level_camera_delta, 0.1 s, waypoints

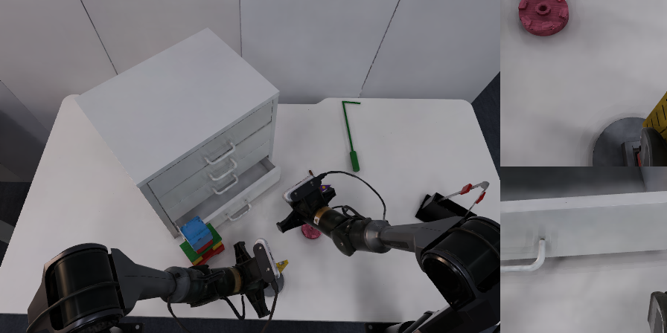R 97 787 336, -45 64 62, 81 2 58, 0. L 43 812 153, 64 73 24, 35 0 -94, 8. Camera 892, -1 88 48, 100 1 0

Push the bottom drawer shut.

R439519521506490502500 L499504499500500501492
